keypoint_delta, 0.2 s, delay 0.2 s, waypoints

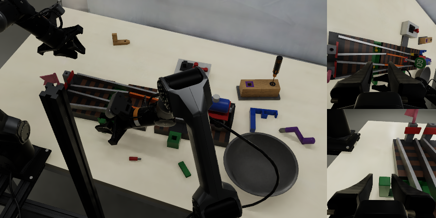R -188 912 679, -87 46 19, 22 1 97, 33. L -255 753 823, 56 81 19, 83 -56 -6, 28. Camera 960, 0 78 63, 100 0 0

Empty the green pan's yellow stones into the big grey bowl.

R501500501505505516502504496 L500500500504496500497501501
